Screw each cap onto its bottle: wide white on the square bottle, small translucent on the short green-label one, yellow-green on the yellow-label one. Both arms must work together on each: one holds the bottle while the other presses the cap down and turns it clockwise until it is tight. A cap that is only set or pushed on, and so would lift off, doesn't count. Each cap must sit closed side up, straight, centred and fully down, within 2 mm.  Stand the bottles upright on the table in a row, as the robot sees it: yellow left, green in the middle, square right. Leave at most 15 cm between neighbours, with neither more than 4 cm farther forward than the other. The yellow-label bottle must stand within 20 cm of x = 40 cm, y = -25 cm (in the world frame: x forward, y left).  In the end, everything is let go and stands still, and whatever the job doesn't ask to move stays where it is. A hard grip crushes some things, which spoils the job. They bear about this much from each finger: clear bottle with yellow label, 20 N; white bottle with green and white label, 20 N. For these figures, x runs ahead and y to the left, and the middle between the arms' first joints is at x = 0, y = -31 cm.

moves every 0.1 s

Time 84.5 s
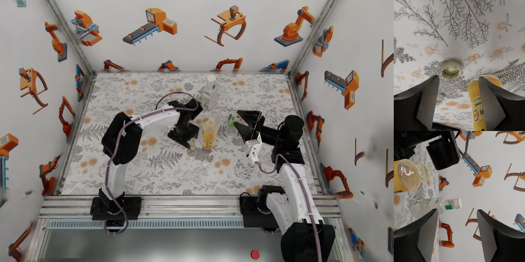C561 R533672356408506539504403524054 L491733362502600506553494585056

L496501494
L496501494
L496502495
L496502495
L496501494
L496501495
L496502495
L496501495
L496501495
L496501495
L496501495
L496501495
L496501495
L497501496
L498501497
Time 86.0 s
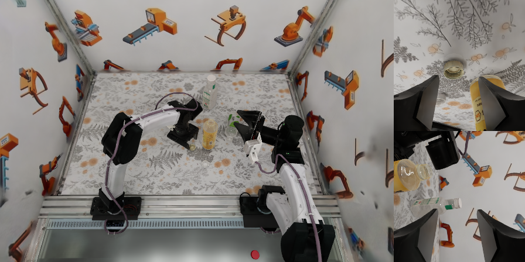C561 R533672356408506539504403524054 L491733362502600505553495585056

L498501497
L498501498
L499507495498501502500
L499512493497501502500
L499513493497501502500
L499516494497501503495
L499517495497501503495
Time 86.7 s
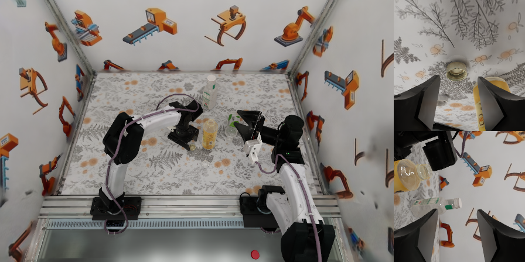C561 R533672356408506539504403524054 L491735360500600503554498584052

L499517496497500503500
L499513498
L500512500
L500512500
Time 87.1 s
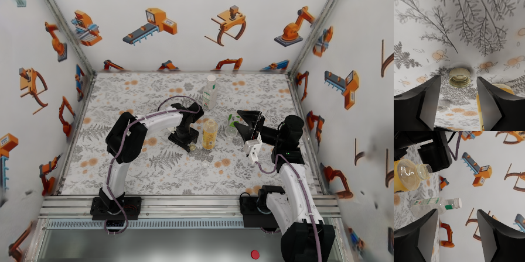C561 R533672356408506539504403524054 L491737359498600501554500584051

L501514501499500502500
L501513501
L501510502
L502506503
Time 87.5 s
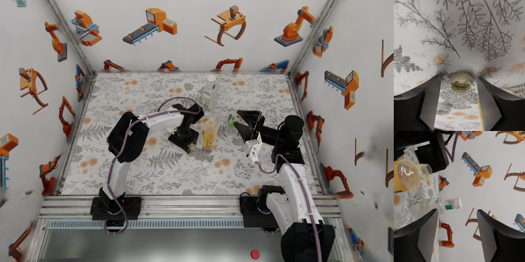C561 R533672356408506539504403524054 L490739359497600499554502584051

L502507503
L502507503
L502506503
L502507503
L502507503
L502506503
L502507503501500500495
L502507503501500500495
L502506502500500500492
L502506502501500500492
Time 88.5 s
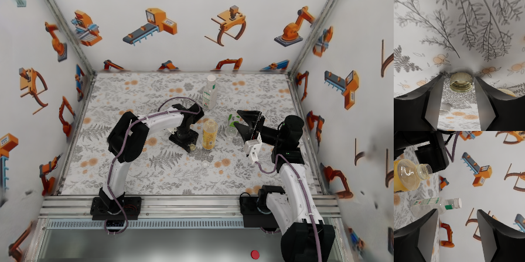C561 R533672356408506539504403524054 L491739359497600499554502584042

L502507502501500500492
L501506502501500500492
L501506503501500500492
L501506503501500501492
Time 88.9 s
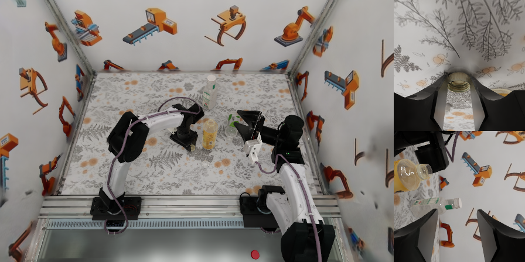C561 R533672356408506539504403524054 L491739359497600499554502584030

L501507502500500501492
L501507502500500501492
L501506502501500501495
L501506502501500501495
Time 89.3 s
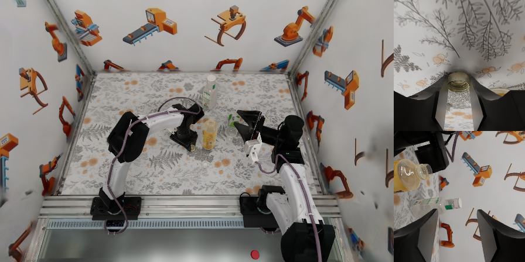C561 R533672356408506539504403524054 L491739359497600499554502584029

R486502495505496500500 L500493502501501500506
R472503489510493500500 L500480502
R467506488513492500500 L500472502502502500500
R467510488514493501508 L499465503505504499500
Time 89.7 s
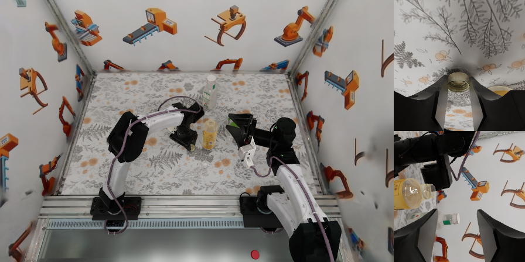C561 R524673352404504529501402517056 L490737359496600498554504584029

R467508490516494501508 L498462503508507498500
R470505491516495501500 L496462503510508497500
R469505493517495501500 L494463504513511496500
R467505493517495502500 L490469503516513497500
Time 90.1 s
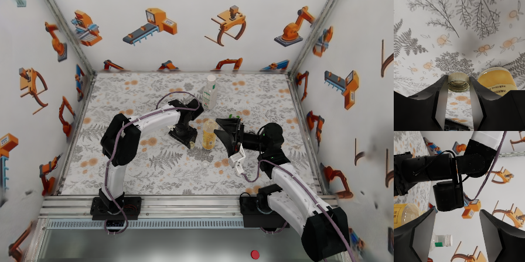C561 R512675347402500518501400505062 L490729358499600504558497581029

R471504494515496502500 L490478503515513498500
R471502496511495501500 L493478507519515496500
R469499499507494501500 L496477511522518493500
R478496500506496501500 L495474512525520492500
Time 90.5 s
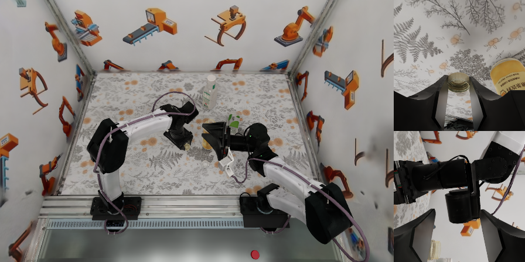C561 R501680345400502508498400501062 L485726354502599513569489572029

R488490502506498502500 L497470515527521491500
R499485503507501504500 L498469517528521491500
R500487503506502504500 L499469517528521491500
R500489502505502503500 L498469517528520491500
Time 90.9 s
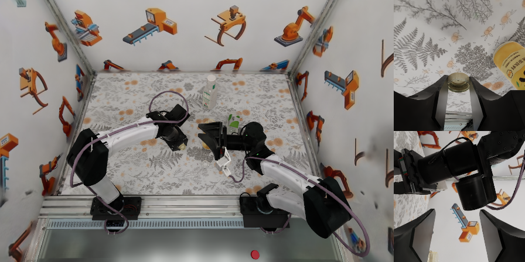C561 R499679345400501506499400499062 L481720353513595528580474554029

R500491502505502502500 L498469518529520491500
R501492503504502502500 L498468518529520490500
R501492503504502502500 L499466519530520490500
R501492503503501502500 L499465519529520489500
